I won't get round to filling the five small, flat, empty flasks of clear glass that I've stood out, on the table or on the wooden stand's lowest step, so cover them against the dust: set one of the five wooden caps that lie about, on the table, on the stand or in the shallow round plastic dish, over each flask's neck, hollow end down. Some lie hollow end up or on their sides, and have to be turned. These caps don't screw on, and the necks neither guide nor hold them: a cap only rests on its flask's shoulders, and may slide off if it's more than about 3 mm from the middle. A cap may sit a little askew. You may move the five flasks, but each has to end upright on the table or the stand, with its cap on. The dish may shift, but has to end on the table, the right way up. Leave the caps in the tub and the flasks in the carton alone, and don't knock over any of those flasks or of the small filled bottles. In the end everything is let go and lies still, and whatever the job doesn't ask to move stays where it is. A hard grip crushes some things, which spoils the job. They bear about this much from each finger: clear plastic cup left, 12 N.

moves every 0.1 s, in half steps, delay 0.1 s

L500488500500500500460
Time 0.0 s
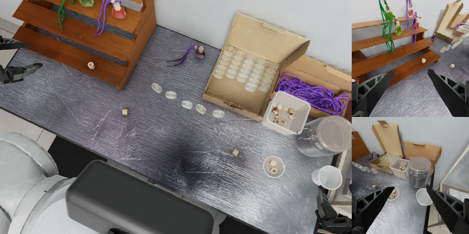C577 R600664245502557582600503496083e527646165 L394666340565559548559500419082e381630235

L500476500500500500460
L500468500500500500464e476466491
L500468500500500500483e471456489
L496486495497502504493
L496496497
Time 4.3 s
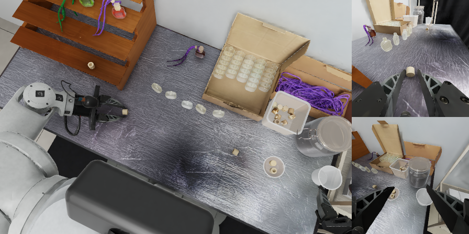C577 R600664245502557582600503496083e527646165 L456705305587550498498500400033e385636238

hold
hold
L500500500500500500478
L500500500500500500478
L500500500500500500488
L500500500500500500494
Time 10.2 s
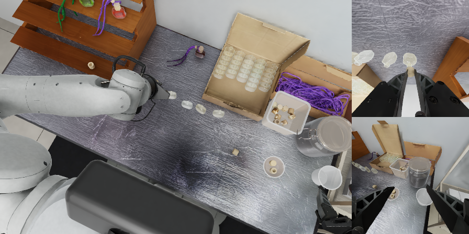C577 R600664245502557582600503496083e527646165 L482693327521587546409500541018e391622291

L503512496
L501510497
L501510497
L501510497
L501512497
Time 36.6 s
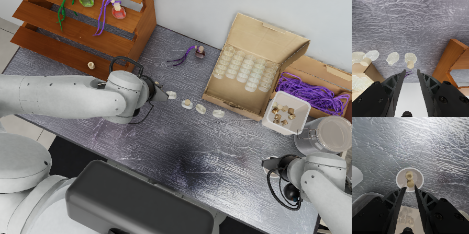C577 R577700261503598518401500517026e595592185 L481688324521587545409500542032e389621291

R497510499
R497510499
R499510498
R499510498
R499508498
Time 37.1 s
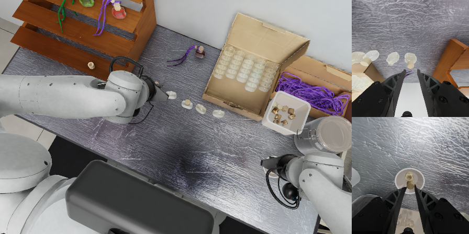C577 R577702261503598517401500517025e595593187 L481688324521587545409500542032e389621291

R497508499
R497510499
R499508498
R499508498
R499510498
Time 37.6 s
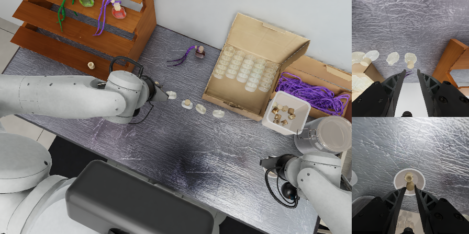C577 R577704261503598517401500517025e596593188 L481688324521587545409500542032e389621291

R496510497
R499510498
R499506498
R499504498
hold
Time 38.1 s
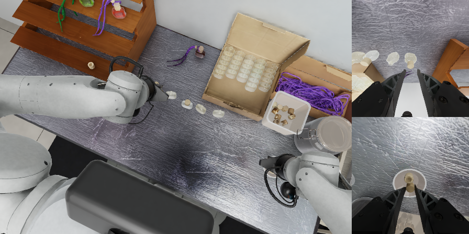C577 R577705262503598517401500517025e596594189 L481688324521587545409500542032e389621291

hold
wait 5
R500500500500500500486
R500500500500500500486
R500500500500500500492
R500500500500500500494
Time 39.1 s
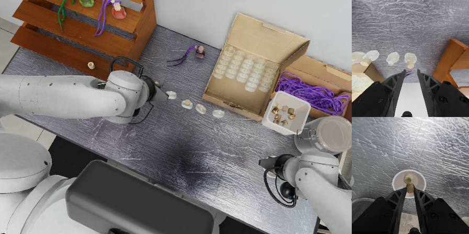C577 R577706261503599517401500517018e596594189 L481688324521587545409500542032e389621291

R500500500500500500494
R500500500500500500494
R500488500500500500504
R500476500
R502478504
R500488504
R499496503
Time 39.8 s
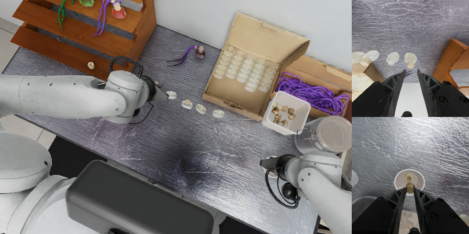C577 R577703261503599517401500517018e595593188 L481688324521587545409500542032e389621291

R499496503
R501496502
R501496502
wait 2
R484488503e500500500
R448462502501496497500e499498498
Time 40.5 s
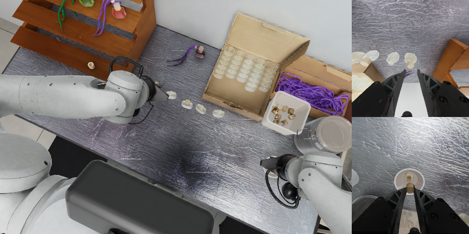C577 R576702261503599517401500517018e595593188 L481688324521587545409500542032e389621291

R420440498500490496500e499498498
R427446494501490497500e499498498
R466472498502494499500e499498498
R493494499
hold
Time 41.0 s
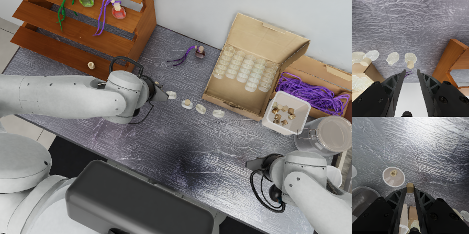C577 R564692261505598517401503512018e595592187 L481688324521587545409500542032e389621291

hold
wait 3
R501502506e502502510
R500502524499496498500e508506532
R496504548497492495500e513512562
R488504574497488495500e513520589
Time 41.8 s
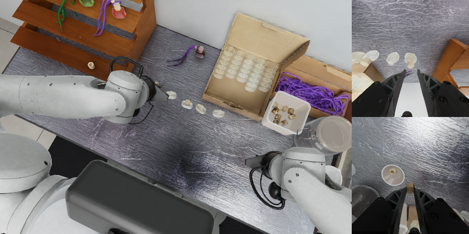C577 R564693265506598516401504509018e596594195 L481688324521587545409500542032e389621291

R471504593498486496500e508526607
R454500605501486497500e499530617
R432498609503484501500e488532620
R416494605502486504500e475534617
R407490594501488506500e468534607
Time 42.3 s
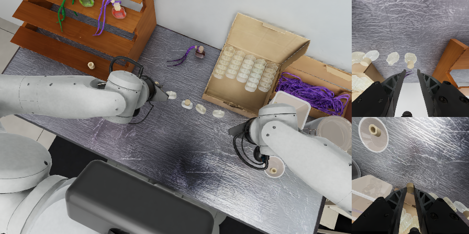C577 R550693290504598517400505497018e595600221 L481688324521587545409500542032e389621291

R406488579502490508500e464532589
R422490556501492506500e468524568
R451494532500496504500e479516541
R482498513e492508515
hold
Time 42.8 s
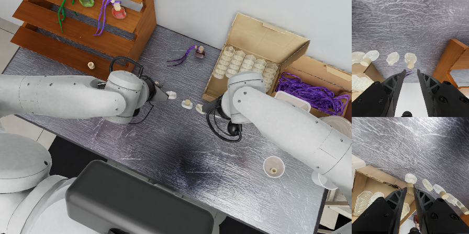C577 R534690303498598518400500491018e589606237 L481688324521587545409500542032e389621291

hold
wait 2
R497506499
R498510501
R498510501
R499510498
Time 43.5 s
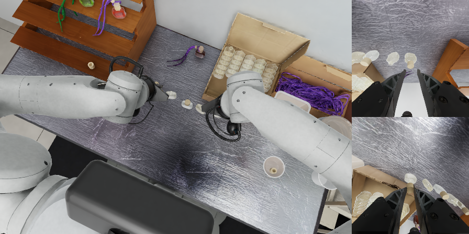C577 R534691303499598518400500491018e589606237 L481688324521587545409500542032e389621291

R499510498
R499510498e500488509
R497508499e498486510
R503506501
R501508502
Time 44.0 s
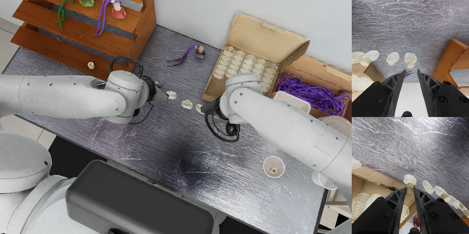C577 R533693303498598518400500491018e589605238 L481688324521587545409500542032e389621291

R500508500
R499510498
R499508498
R499508498e499490507
R499508498e499490507
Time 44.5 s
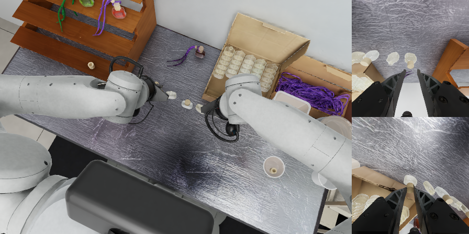C577 R533695303498598517400500491018e588606239 L481688324521587545409500542032e389621291

R504506503
R501506502
hold
hold
hold
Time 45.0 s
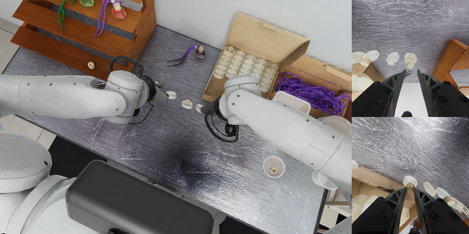C577 R534696303499598518400500491018e588605239 L481688324521587545409500542032e389621291

hold
R500502500500500500515
R500500500500500500515
R500500500500500500511
hold
hold
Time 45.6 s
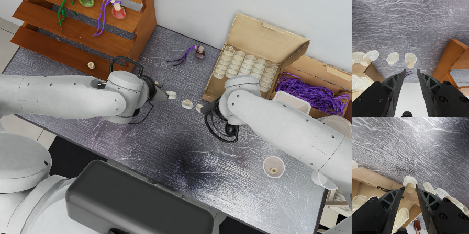C577 R534696303499598518400500491032e588605239 L481688324521587545409500542032e389621291

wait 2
R501488497
R501476497
R503478501
R501476502
R502470499
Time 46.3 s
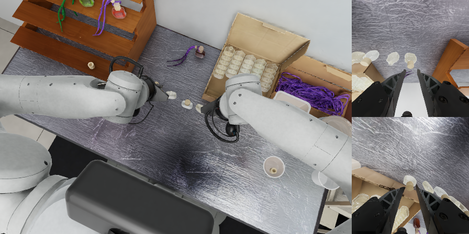C577 R533693302498599517400500491033e589603239 L481688324521587545409500542032e389621291

R503464501
R504472503
R501486502e502482504
R501494502e502486504
hold
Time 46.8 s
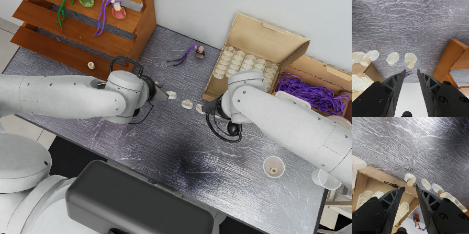C577 R534688302499598518400500491033e590600239 L481688324521587545409500542032e389620291

hold
hold
L491502504502496499500e495496498
L470506512502486499500e486490493
L439510522501474502500e476480487
L411510532503460501500e467468482
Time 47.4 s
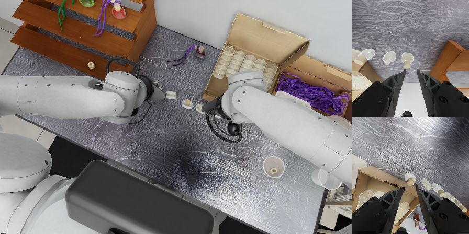C577 R534688302499598518400500491033e590599239 L477689326518586548406501535032e387619290

L388508539505452502500e461458478
L370506538508448503500e459450477
L362500535511448504500e461444478
L364494530511450506500e467444480
L375488525513454505500e472446482
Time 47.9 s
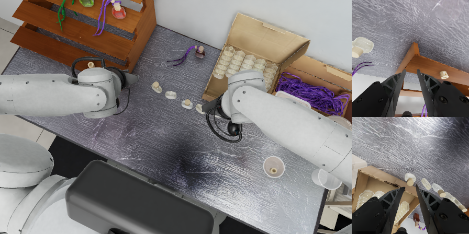C577 R534688302499598518400500491033e590599239 L445689336492582557401500487032e378607285

L392486519513462505500e478452486
L416488513511472504500e484460490
L448490507505484502500e490474493
L477496502501494502500e496488497
L493500499
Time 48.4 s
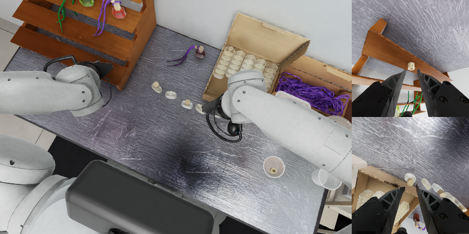C577 R534688302499598518400500491033e590599239 L428686339478577560406500466032e375599282

hold
hold
hold
L499506503
L498510505
L501510506
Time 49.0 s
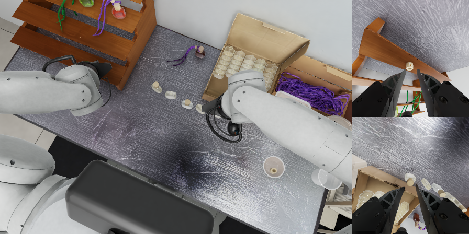C577 R534688302499598518400500491033e590599239 L427687340478577560406500465032e375599282

L501510506
L503508505
L502508504
L502508504
L501510506
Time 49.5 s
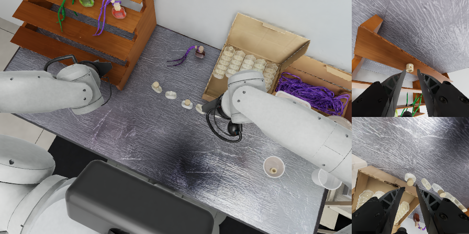C577 R534688302499598518400500491033e590599239 L427688341478577560406500465032e375600282

L501510506
L500510504
L502508504
L501508502
L502508504
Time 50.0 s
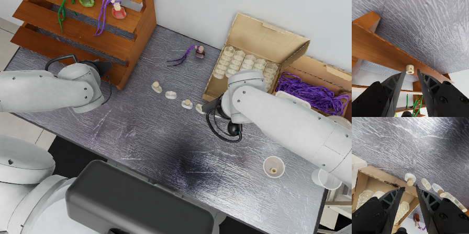C577 R534688302499598518400500491033e590599239 L427690342478577560406500465032e375602283

L500510504
L501508502
L502506499
L502504499
hold
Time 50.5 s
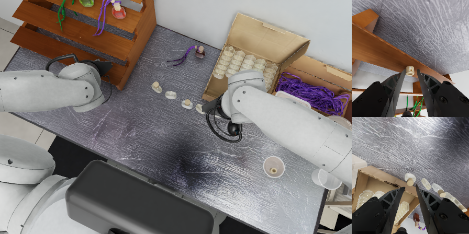C577 R534688302499598518400500491033e590599239 L426692343478577560406500465032e375602283

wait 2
L502502499500500500479
L502500499500500500479
L500500500500500500488
L500500500500500500494
L500500500500500500494
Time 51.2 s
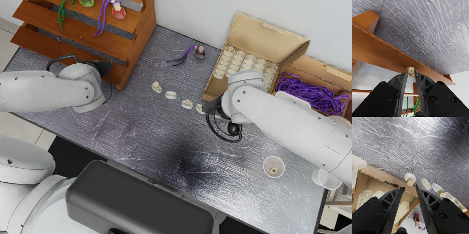C577 R534688302499598518400500491033e590599239 L427692343478577560406500465018e375602283

L500500500500500500494
L500488500500500500504
L500476500
L499466503
L500472504
L501484506
L500494504
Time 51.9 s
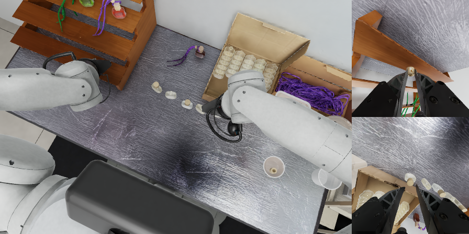C577 R534688302499598518400500491033e590599239 L427688342478577560406500466018e375599283

L500496504
L500496504
L499496503
L499496503
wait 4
Le500500500
L501498497493496499500e500500500
L503494492486494498500e500498500
